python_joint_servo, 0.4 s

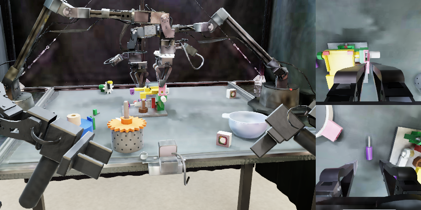R joints -25 47 -41 8 89 -35, 196 31 70, -16 -3 -99, -97 -17 16, 41. L joints 1 33 -28 -2 86 -2, 2 -31 121, -2 2 -100, -100 -3 2, 3. Camera -1022 106 369, 95 -11 -30, -12 -99 0
right.servo_j([-0.431, 0.826, -0.721, 0.142, 1.556, -0.610])
right.gripper.move(0.041)
left.servo_j([0.009, 0.571, -0.489, -0.031, 1.507, -0.026])
left.gripper.move(0.003)

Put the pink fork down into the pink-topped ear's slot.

left.servo_j([0.014, 0.567, -0.486, -0.029, 1.503, -0.025])
left.gripper.move(0.000)
